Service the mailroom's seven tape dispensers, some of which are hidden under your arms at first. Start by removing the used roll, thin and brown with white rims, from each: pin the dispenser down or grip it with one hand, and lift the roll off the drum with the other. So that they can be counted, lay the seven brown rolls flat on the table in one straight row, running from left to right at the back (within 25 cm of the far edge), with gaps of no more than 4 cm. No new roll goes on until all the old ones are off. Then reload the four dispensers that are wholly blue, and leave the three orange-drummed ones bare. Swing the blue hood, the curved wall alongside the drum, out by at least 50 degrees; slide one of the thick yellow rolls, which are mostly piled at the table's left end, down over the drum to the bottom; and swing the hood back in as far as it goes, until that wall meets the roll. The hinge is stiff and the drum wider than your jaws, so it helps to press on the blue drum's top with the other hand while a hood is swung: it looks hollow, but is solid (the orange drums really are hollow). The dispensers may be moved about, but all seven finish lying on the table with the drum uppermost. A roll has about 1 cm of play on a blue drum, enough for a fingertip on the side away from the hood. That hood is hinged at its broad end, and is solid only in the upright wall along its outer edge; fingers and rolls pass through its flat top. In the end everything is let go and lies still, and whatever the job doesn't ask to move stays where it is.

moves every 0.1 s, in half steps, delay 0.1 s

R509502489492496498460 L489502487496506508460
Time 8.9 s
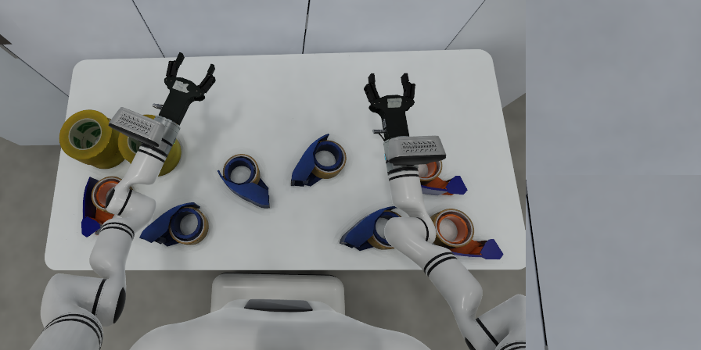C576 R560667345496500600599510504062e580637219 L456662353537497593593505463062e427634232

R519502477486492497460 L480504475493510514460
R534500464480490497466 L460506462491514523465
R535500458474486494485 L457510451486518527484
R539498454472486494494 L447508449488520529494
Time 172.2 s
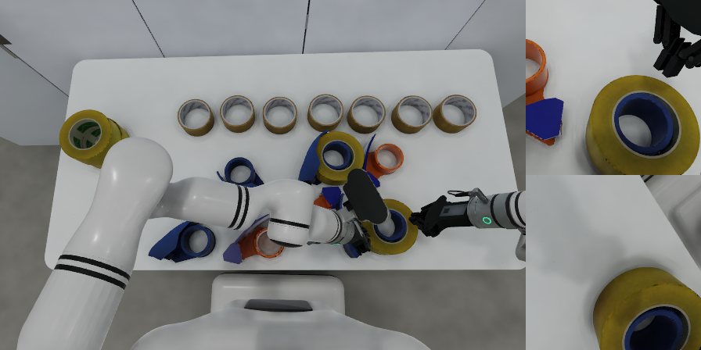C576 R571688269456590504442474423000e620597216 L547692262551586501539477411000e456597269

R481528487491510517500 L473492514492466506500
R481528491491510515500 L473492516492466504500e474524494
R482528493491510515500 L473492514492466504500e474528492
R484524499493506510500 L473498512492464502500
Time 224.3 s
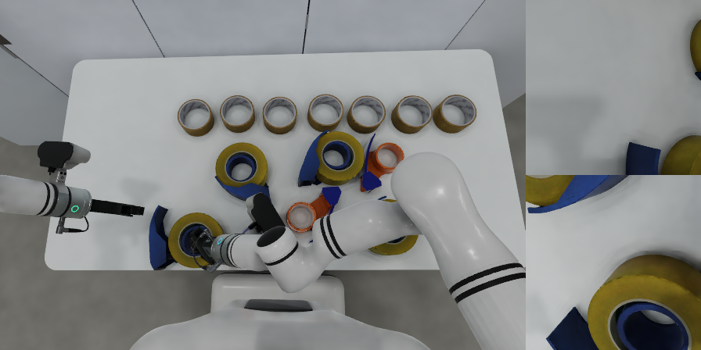C576 R452695255443582506549540423000e544602265 L421691274540591501590460485000e385580232

R484532505 L506546504490496495500
R496526504 L510540501494498498500
R508524504 L508538500
R508514504 L520522503
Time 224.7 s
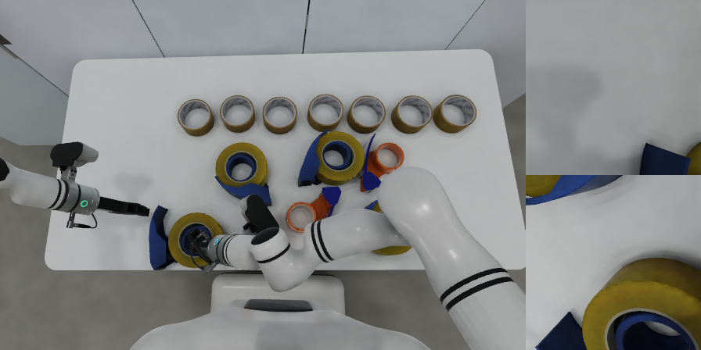C576 R450701256443582506550541424000e543607262 L421700275543590496590457492000e389590238

R504506504e514518493 L532508506
R504504504e514520493 L545500513
R504504504 L549500513
R504504504 L553498511
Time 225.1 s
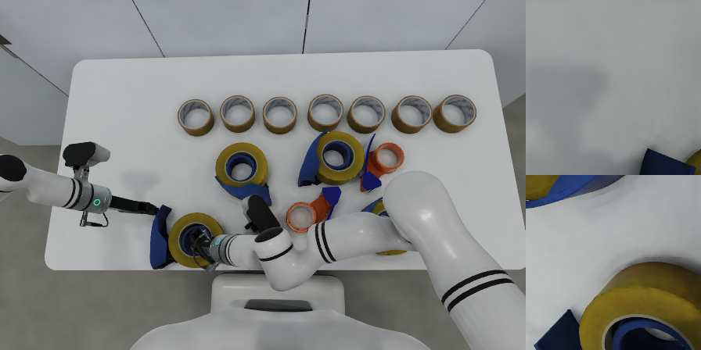C576 R450702256443582506550541424000e544610261 L426702276543590495590457493000e390592239

R504504504 L554498507
R504504504 L554498501
R504502504e510514495 L552500497
R504502502e510516493 L544500495
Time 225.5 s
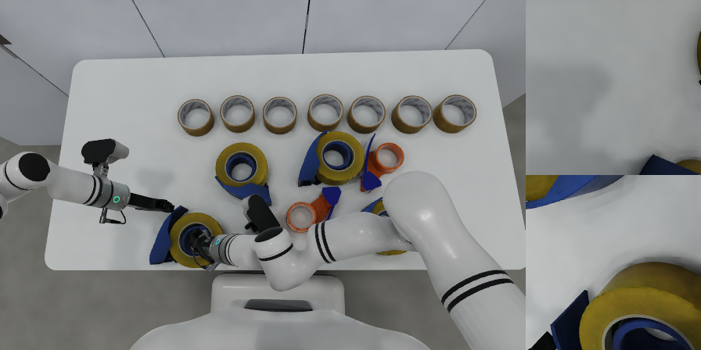C576 R450702256443582506550541424000e545610260 L436702277543590496590457493000e391591242

R504502502 L536498494
R504502502 L533498492
R504502502 L531498492
R502502502 L529498492
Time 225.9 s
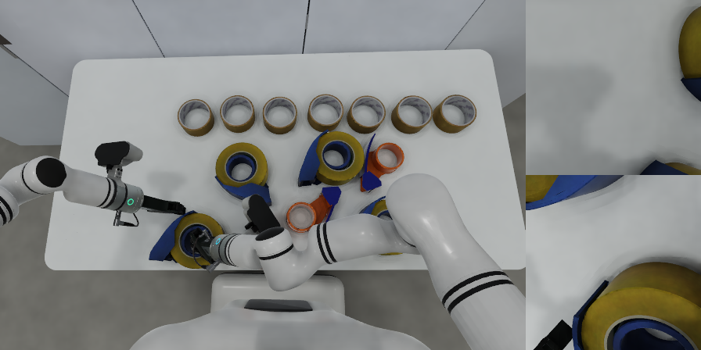C576 R450702256443582506550541424000e545611260 L442702276543590496590457492000e392590243

L529498490
R506482502 L516488499
R510464501 L508476506
R502440496e521480517 L498452508
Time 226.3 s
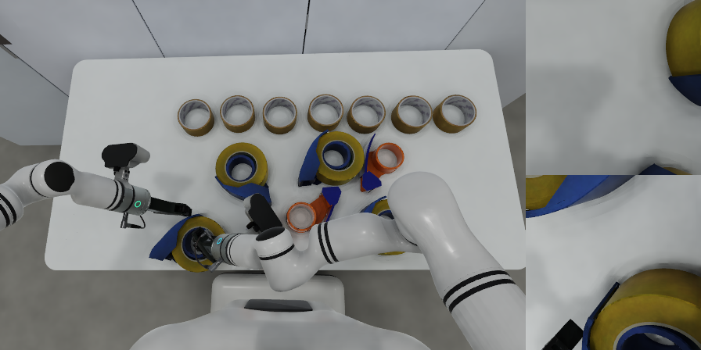C576 R452700257444583507550540424000e546610261 L446701275543590495590457492000e392588244

R499426490 L494430508
R496450494 L494452506
R492478496 L498484504
R492492494 L504498500
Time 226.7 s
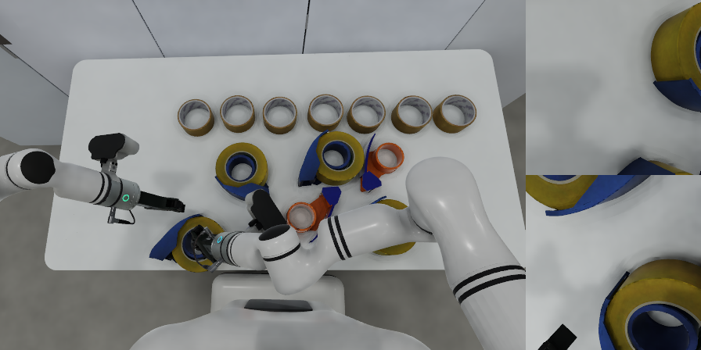C576 R453691256444583507550541424000e549606264 L444692276543590496590457492000e390582243

R492492494 L506498500
R492492494 L504498500
R490492495 L504498500
R492494498 L504498500
R496496496 L504498500
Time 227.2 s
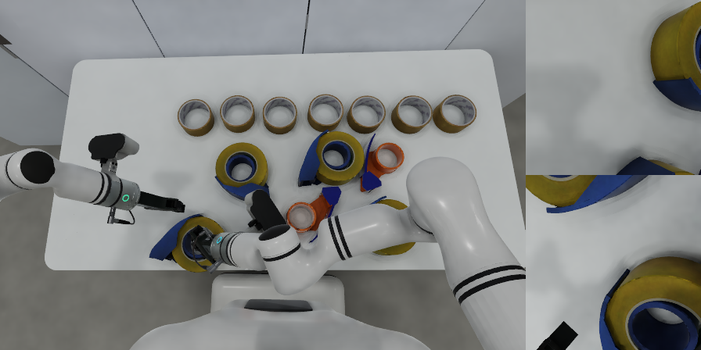C576 R453691256444582507550541424000e549607264 L444692276543590495590457492000e390582243

hold
hold
hold
hold
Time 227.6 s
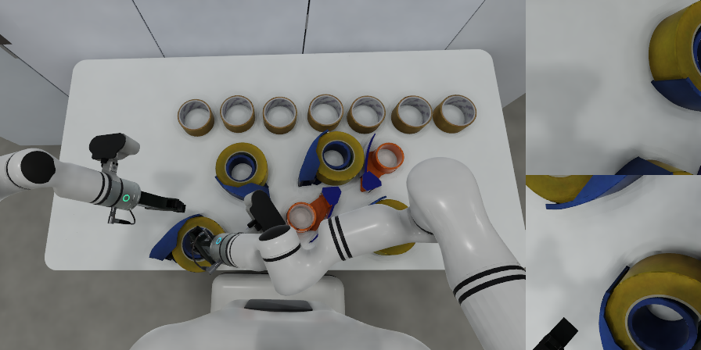C576 R452690256443582507550541424000e549606264 L444691276543590495590457491000e390581243

R510480501500500500540 L488480501500500500540
R522460499500500500540 L476460501500500500540
R536448500500500500540 L460446504502500500540
R544444499500500500533 L452442499500500500533
R548448501500500500520 L446450501500498502520
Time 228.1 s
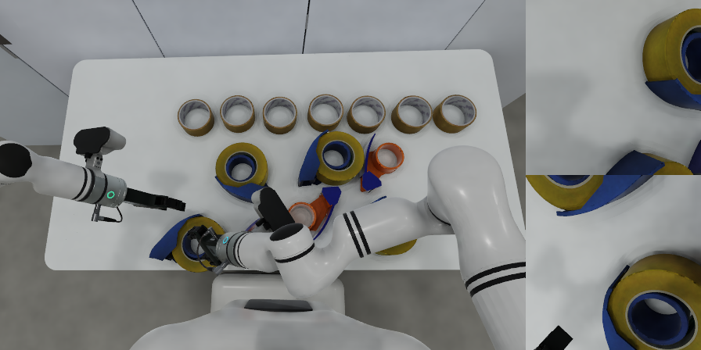C576 R457682255443582507550541424048e554602266 L440683276544590495589456490047e388576240

R550456499500500500509 L444458503500498502509
R540474498 L456474501
R524490497e522482505 L470488500
R516496499e514484505 L480494499
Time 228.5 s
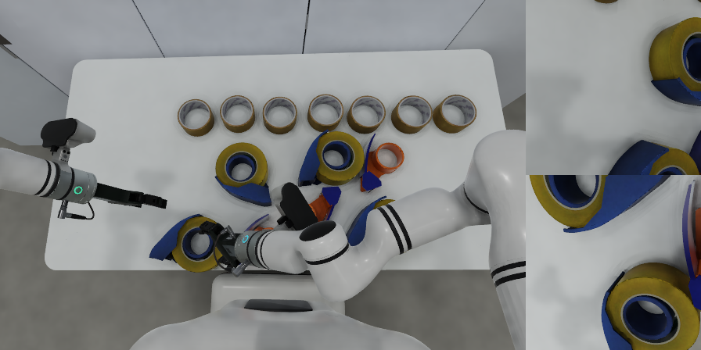C576 R466675255443582507550541423062e562597268 L432675276544590495589456490061e387571236

R516496501 L480496501
R514496501 L480496501
R514496499 L482496499
R512496499 L486496499
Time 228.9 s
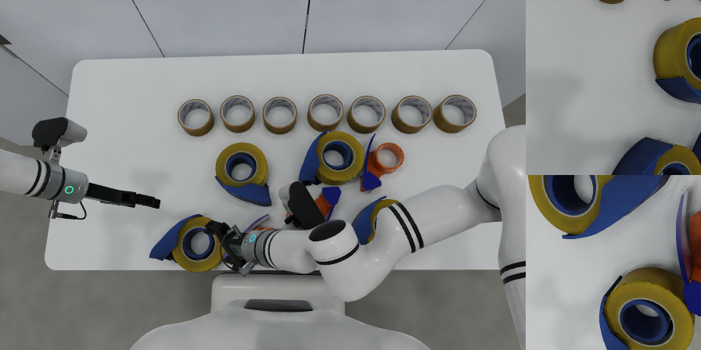C576 R468674256443582507550541424062e565595269 L429674276544590495589456490061e386571236

R508500498 L490498499
R504502498 L494500500
L496500500
L496500500
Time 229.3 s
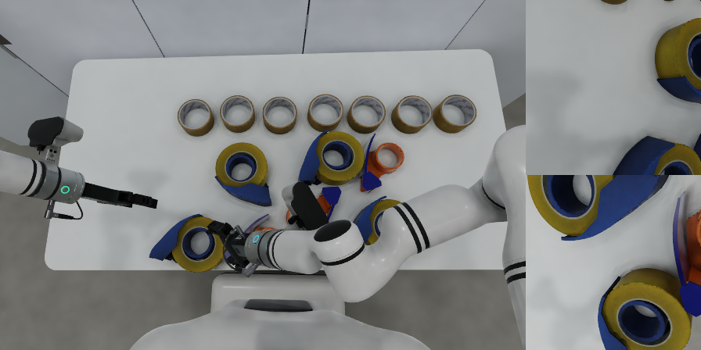C576 R469673255443582507550541424062e566595269 L428674276544590495589456491061e386571235

L496502500
hold
hold
hold
hold
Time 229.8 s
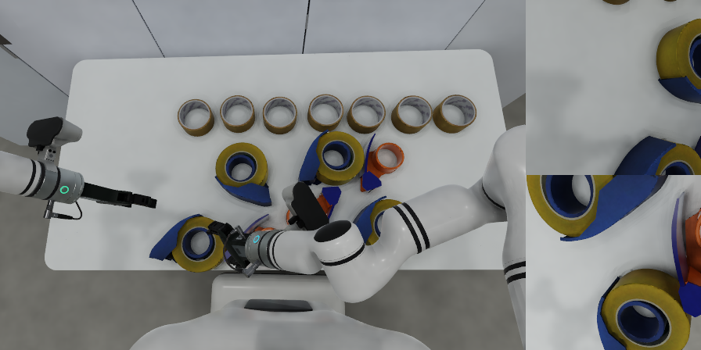C576 R470674255443582507550541424062e566595269 L427674276544590495589456491061e386571235

hold
hold
hold
hold
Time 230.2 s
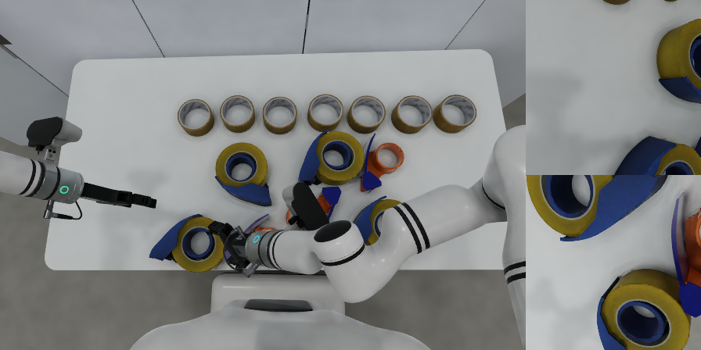C576 R470674255443582507550541424062e566595269 L427674276544590495589456491061e386571235

hold
hold
hold
hold
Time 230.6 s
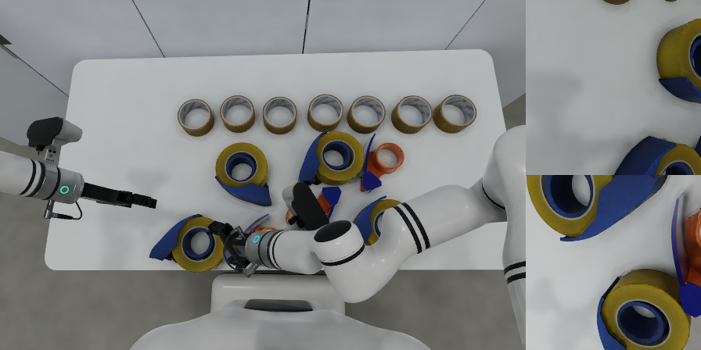C576 R470674255443582507550541424062e566595269 L427674276544590495589456491061e386571235

hold
hold
hold
hold
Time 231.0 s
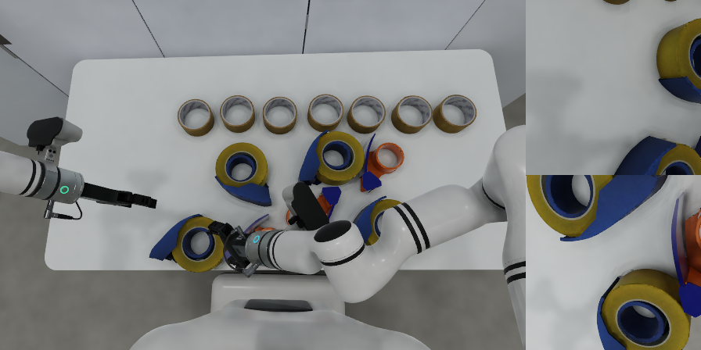C576 R470674255443582507550541424062e566595269 L427674276544590495589456491061e386571235

done
